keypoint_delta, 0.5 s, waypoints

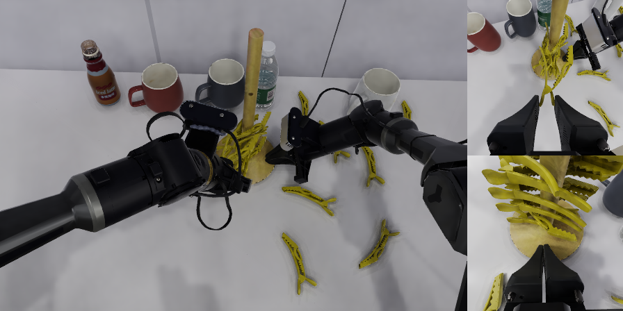R 95 672 413, -72 69 9, 9 -3 100, 0. L -22 539 306, 18 85 49, 94 0 -34, 23. Camera 695, 2 85 53, 100 -2 0

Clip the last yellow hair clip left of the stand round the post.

R503513497504505496504506496 L501494500482499510525499495
